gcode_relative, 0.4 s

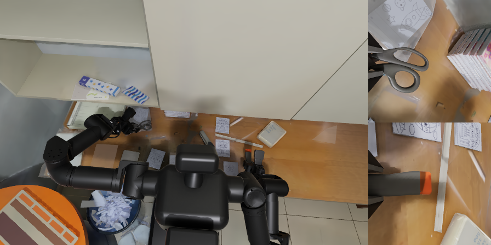R 240 -352 61, 62 -4 -78, -7 -100 0, 33. L 400 351 119, 41 -43 -81, -72 -69 0, 25. Camera -176 37 1209, 51 2 -86, 7 -100 2

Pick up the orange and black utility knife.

T1 G91 G1 X16.3 Y47.7 Z7.4 A-2.0 B-1.7 C10.7 S0.0
T2 G91 G1 X7.2 Y40.4 Z0.8 A-0.1 B0.1 C7.2 S0.0
